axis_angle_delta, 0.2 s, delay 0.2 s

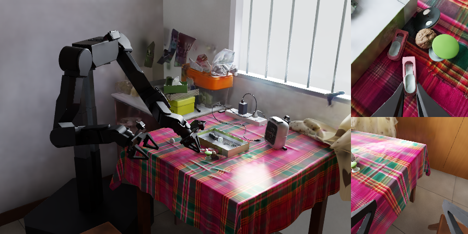R 440 -331 99, 92 -1 -39, -2 -100 -3, 99. L 570 -68 17, 63 5 -77, 8 -100 1, 17. Camera 1045 -1661 792, -33 88 -34, 94 35 0

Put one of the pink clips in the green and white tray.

right position: 0.0 0.0 0.0
left position: 0.0 0.1 1.1; rotation: 0.47 0.48 -0.74 0.3; gripper: 0.0
